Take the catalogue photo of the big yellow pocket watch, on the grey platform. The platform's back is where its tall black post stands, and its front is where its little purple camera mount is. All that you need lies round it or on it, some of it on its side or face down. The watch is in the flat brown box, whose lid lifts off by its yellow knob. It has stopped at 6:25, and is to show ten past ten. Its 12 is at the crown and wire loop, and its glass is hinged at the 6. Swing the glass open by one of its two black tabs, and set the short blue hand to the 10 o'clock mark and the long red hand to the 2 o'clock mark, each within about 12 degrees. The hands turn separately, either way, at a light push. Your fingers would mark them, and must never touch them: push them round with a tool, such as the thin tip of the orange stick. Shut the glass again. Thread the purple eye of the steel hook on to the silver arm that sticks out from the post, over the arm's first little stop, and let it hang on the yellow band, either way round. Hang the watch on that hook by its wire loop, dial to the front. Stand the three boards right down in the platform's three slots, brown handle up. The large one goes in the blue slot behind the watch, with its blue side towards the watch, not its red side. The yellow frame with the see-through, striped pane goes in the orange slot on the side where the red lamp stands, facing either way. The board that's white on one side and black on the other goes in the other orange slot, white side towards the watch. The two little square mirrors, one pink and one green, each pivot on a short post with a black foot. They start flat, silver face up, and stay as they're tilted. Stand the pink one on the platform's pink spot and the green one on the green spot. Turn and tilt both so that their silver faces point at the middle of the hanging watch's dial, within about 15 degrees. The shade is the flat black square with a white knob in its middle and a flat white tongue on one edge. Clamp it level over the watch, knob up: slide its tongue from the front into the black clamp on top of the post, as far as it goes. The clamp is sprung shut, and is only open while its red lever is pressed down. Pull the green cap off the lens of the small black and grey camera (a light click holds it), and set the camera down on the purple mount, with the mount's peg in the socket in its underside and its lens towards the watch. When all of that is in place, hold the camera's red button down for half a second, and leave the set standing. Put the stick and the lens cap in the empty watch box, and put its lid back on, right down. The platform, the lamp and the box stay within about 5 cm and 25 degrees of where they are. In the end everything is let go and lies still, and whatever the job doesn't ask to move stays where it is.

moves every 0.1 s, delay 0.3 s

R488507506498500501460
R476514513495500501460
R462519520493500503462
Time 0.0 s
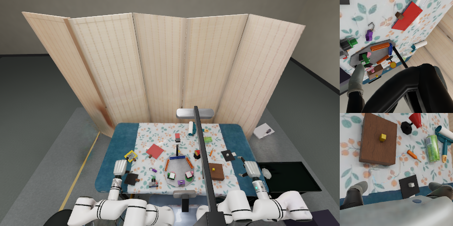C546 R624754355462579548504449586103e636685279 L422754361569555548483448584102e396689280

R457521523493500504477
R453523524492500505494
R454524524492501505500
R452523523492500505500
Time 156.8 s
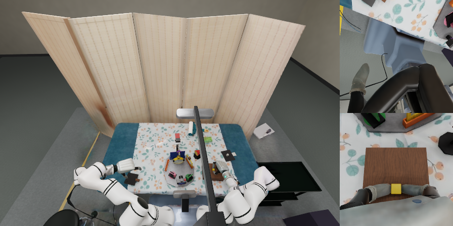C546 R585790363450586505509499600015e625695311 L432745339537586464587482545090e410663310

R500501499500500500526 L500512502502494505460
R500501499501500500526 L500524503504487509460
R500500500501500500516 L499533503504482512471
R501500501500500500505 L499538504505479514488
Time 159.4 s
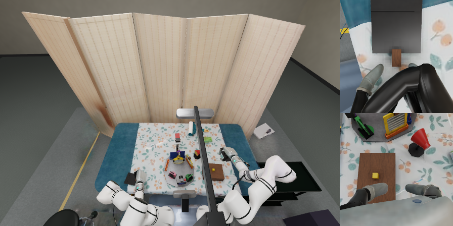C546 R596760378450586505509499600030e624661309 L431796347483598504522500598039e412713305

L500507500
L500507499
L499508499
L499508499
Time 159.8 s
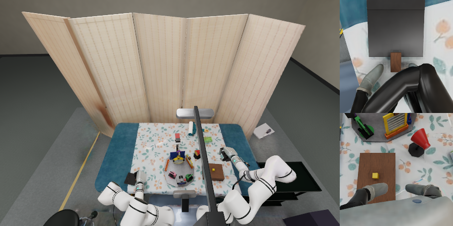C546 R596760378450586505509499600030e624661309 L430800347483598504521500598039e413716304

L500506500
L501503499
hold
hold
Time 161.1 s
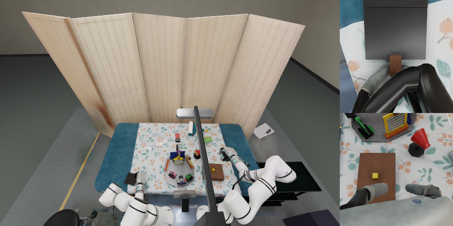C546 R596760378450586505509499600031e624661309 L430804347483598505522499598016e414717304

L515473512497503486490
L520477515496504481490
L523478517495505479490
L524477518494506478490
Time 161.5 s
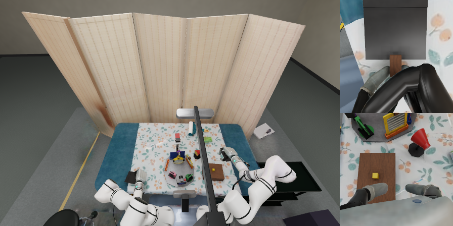C546 R596760378450586505509499600031e624661309 L433794348493600502524500597016e410707306

L527477519494506477490
L527478519494505478490
L528481519494504479490
L530482520494504479490
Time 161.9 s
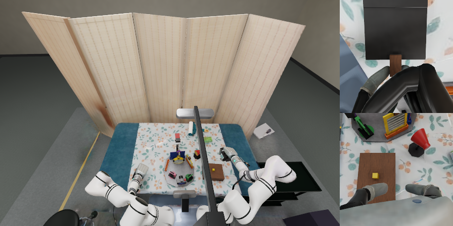C546 R596760378450586505509499600031e624661309 L445786354529596494528498596016e406688309

L535484521493503478490
L537486521493501479490
L541488521493500479490
L545489520492500478490
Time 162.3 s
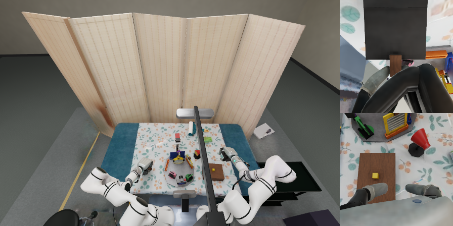C546 R596760378450586505509499600031e624661309 L459778362561577484530497595016e406677310

L544490520492500479490
L542491519493500480490
L535493516494500484490
L530494513495500487490
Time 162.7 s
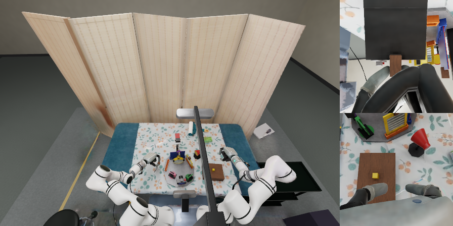C546 R596760378450586505509499600031e624661309 L476772371584549478526498596016e409681314

L517496508498500493490
L506499502
hold
hold
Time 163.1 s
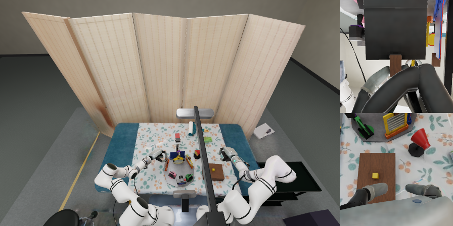C546 R596760378450586505509499600031e624661309 L488769378593527476525501597016e413688319

hold
L500502502
L499505503502500499490
L499504502
L499506500
L500507500
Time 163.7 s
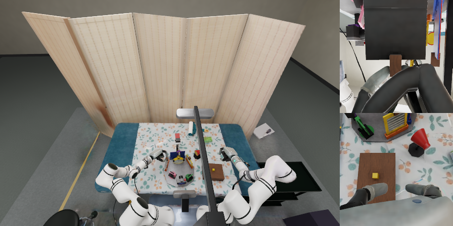C546 R596760378450586505509499600031e624661309 L489769378594526476525500597016e414689320

L500506499
L500505499
L499508499
L500500500500500500490
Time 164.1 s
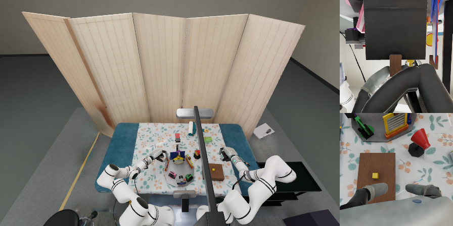C546 R596760378450586505509499600031e624661309 L489771379594526476525498597016e414692320

L500500500500500500490
hold
hold
hold
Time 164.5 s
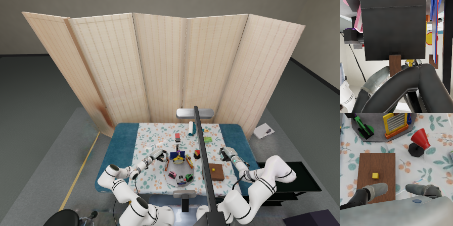C546 R596760378450586505509499600031e624661309 L490771379594525476525497597016e415693320

L499500499500501498490
L498499498500501497490
L498503498
L499506499
L500506499
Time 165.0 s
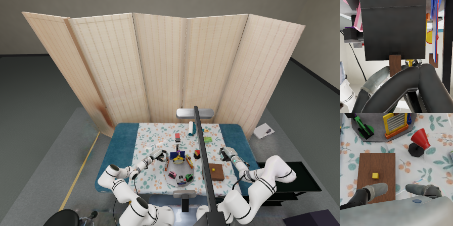C546 R596760378450586505509499600031e624661309 L490771379594523476525497597016e415694320

L499506499
L499507499
L499509499
L500500500500500500490
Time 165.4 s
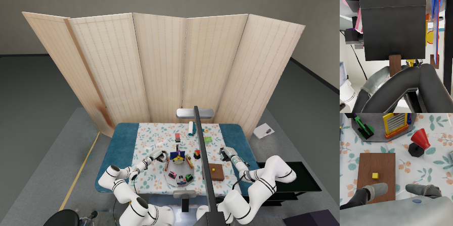C546 R596760378450586505509499600031e624661309 L489772379595522476526496597016e415695320

L500500500
hold
hold
hold
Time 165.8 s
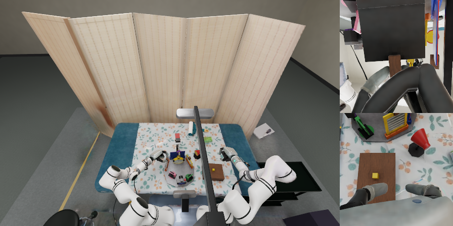C546 R596760378450586505509499600031e624661309 L490772379595521476526495596016e415696320

L498499500502501498490
L497499500503501496490
L497503499502501498490
L499505500
L500506501
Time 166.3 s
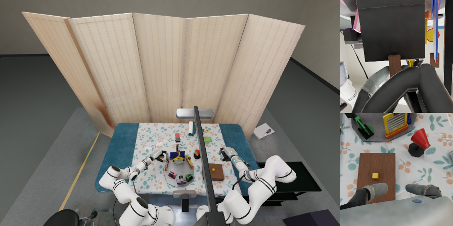C546 R596760378450586505509499600031e624661309 L490772379595519475526494596016e416697320

L500500500
L500500500500500500490
hold
hold
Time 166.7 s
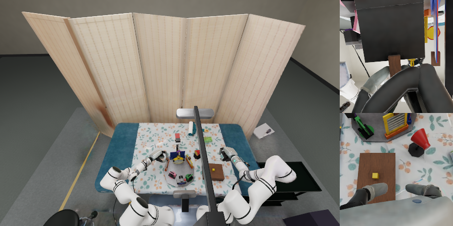C546 R596760378450586505509499600031e624661309 L489772379595518475527491596016e416699319

hold
hold
L500493500
L500485500
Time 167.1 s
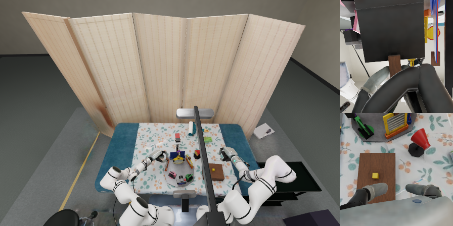C546 R596760378450586505509499600031e624661309 L489772379595518475527491596016e416699319

L500488501
L500496501
hold
hold
hold
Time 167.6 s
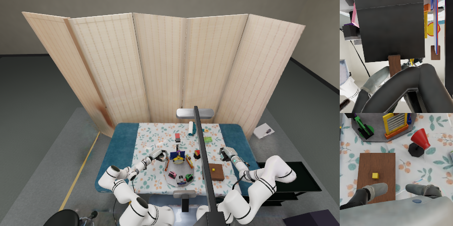C546 R596760378450586505509499600031e624661309 L489768379595518475527491596016e415696319

L499502500
L499505499500500499490
L499505499
L499506499
L500507500
L500506499
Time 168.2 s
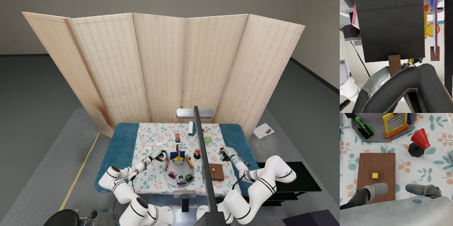C546 R596760378450586505509499600031e624661309 L489769379595517475527491596016e415697319

L500506498
L499507499
L500507499
L500500500
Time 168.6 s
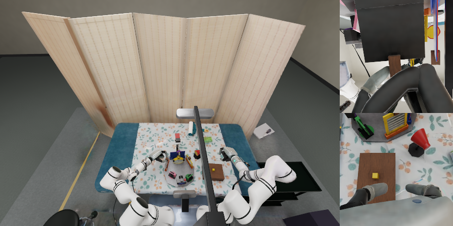C546 R596760378450586505509499600031e624661309 L489771379595517475527491596016e416699319

L500500500500500500490
hold
hold
hold
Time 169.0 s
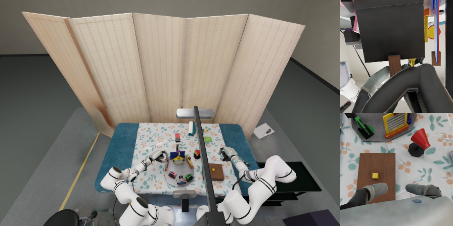C546 R596760378450586505509499600031e624661309 L489772378595517475527491596016e416700319

hold
L499500500
L498500500501499499490
L498502500
L499505501
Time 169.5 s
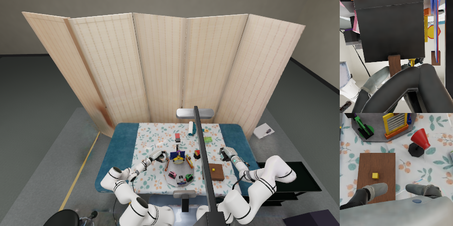C546 R596760378450586505509499600031e624661309 L489772379595516475527490596016e416700319

L500506501
L500505501
L500505501
L500505501
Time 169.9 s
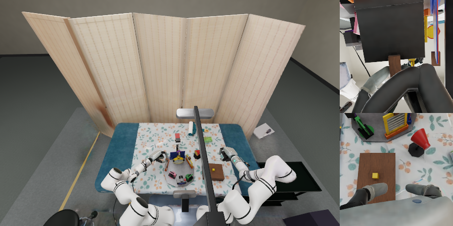C546 R596760378450586505509499600031e624661309 L489773378596516475526489596016e417702319

L499503501
L499502500
L499502500
L499502500
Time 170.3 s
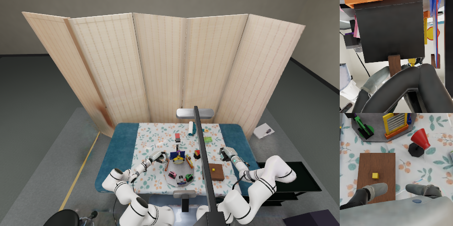C546 R596760378450586505509499600031e624661310 L489774379596515476526489596016e417704319

L499502500
L499502500
L499502500
L500502500
R509508505500499496500 L500502500500500501526
R517516511500498492500 L500502500500500501526
R525525517499497489500 L500501500500500500516
R529530520499497487500 L501498500500501499505
R530531521499497486500 L493498501
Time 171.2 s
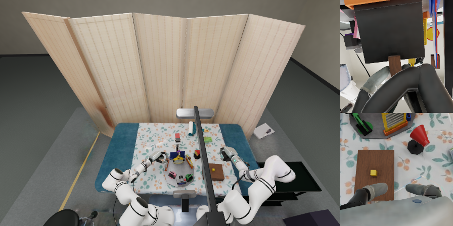C546 R598762379453588505508498600031e623663311 L489775379596516476526489596024e418704319

R529531521499497487500 L485497504
R531531521499497487500 L475495506501499501500
R531532520498496486500 L470493506
R529531520498496486500 L460489502502498502500
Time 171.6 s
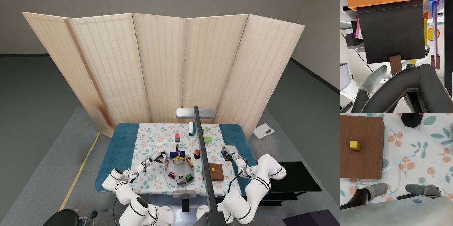C546 R610774388471596503503498600031e622672317 L487775379596515475527489596031e417704319

R527530520499496487500 L453486498504496504500
R522525516499497490500 L448484496504495504500
R517520512499498492500 L448484495503495503500
R510511506500499495500 L448484495503496503500
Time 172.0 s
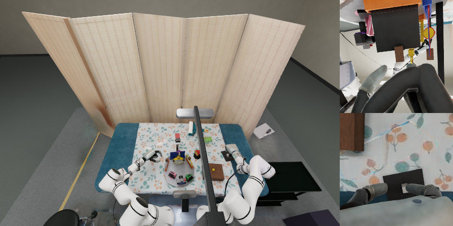C546 R623786397490600501498499600031e619684322 L474772380596518478525488596031e414700316

R503504500 L448484495504496504500
L449484496504495504500
L450485495503495504500
L459488495503497503500
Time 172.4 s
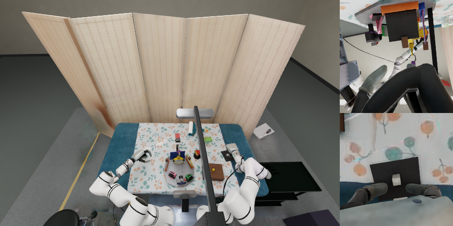C546 R629793402500600501495499600031e616693324 L453766377596524485519484597031e407694310

L468490496503498503500e492499487
L484494498e495499491
L494497500
hold
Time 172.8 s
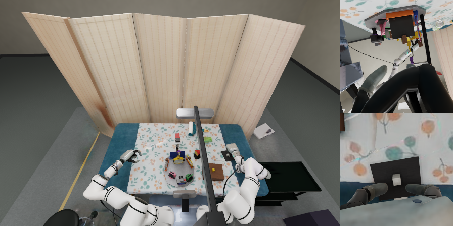C546 R629793402500600501495499600031e616693324 L434760375595529492514481597031e404691305

hold
hold
hold
R499507501
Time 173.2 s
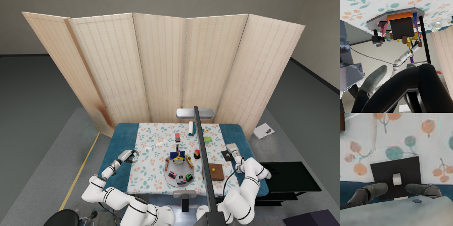C546 R629793402500600501495499600031e616693324 L432760375595531493514480597031e403691303

R499513501
R498515500
R499512500499500500500
R500508500
R500507500
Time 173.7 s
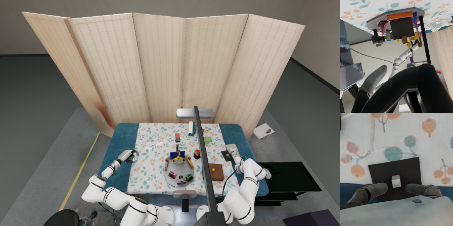C546 R629796402500600501495499600031e615696323 L432759375595530493514480597031e403691303

R500507499
R499508499
R500508500
R500507500
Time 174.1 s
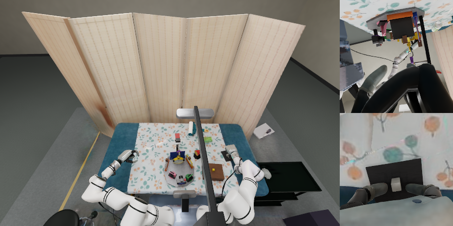C546 R629799402500600501495499600032e614700323 L432759375595530493514480597031e403691303

R500504499
hold
hold
hold
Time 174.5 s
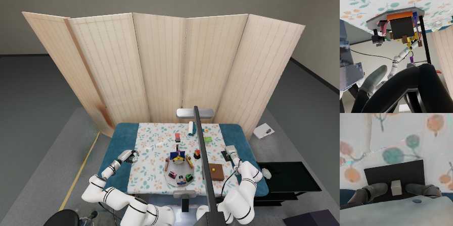C546 R629801402500600501495499600032e613702323 L432759375595530493514480597031e403691303

R500501500499500501466 L512491504500501500512
R500501501499500501466 L524483509500503501512
R500500501500500500490 L534473515501505502507
R499500501500500500489 L538470517501506503500
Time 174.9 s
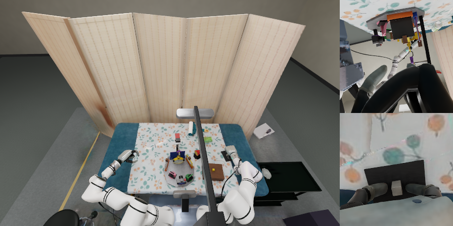C546 R629802402500600500495500600023e613703323 L433759375595530493514480597034e403690303

R499491501500500501489 L542469517500506503500
R499481500 L542469517501505503500
R495470499501498500490 L541469517501506503500
R489465496501496500490 L541469517500506503500
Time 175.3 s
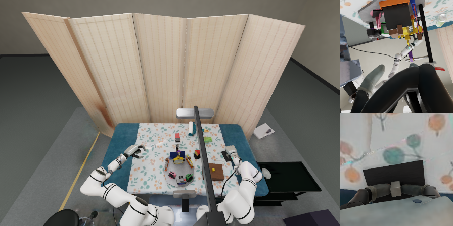C546 R629802402500600499495501600016e613701323 L447749380593533486521480596039e405678308

R476461490501492501490 L542469517501506503500
R466460484501488502490 L542470516501506503500
R461460482501486502490 L543472517501506503500
R463460481501486501490 L544474518501506503500
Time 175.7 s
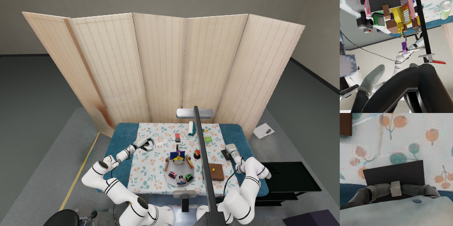C546 R625790399500600500490500599016e617689323 L464737388591536478530481593039e411666313

R462459482501487501490 L546479520501507504500
R462460481501487500490 L546484522502508505500
R461460481501486501490 L547491521502509505500
R461460481501486501490 L546497521502509505500
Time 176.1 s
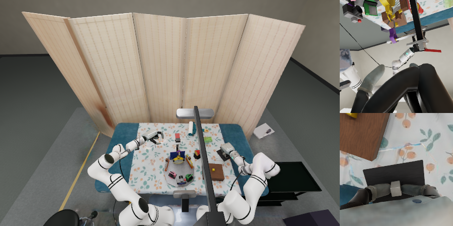C546 R609774391497600500471499596016e619671320 L482726395587539471539482590039e419659319

R462460482501486500490 L538500518502507504500
R461461481501486501490 L530502514501506503500
R461461481501486501490 L515503508500503502500
R462461481501486500490 L505502502
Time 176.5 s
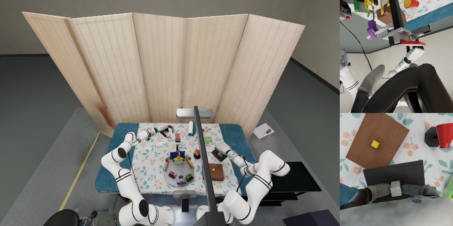C546 R593758382496600500453498588016e618656314 L500722405581544462550483585039e431660328

R460462482501485500490
R458465484501484500490
R453473488501482499490
R448479492501480498490
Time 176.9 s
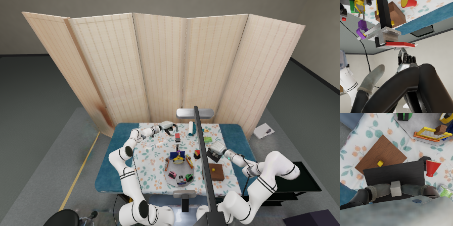C546 R576742373493600500436496577016e614643306 L506722407579546459553483583039e437662332

R444489497501479498490
R444496503502478498490
R443502504501478498490
R442503506502478497490
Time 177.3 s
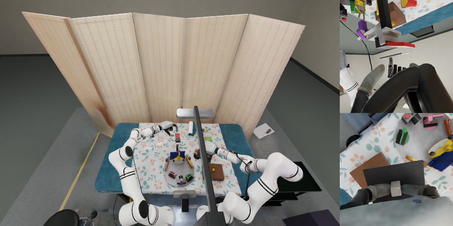C546 R556732368494600499418496557016e609637304 L506722407578546459553484583039e437662332

R444504506502479497490
R446504506502480498490
R461503505502485498490
R474503503501489498490
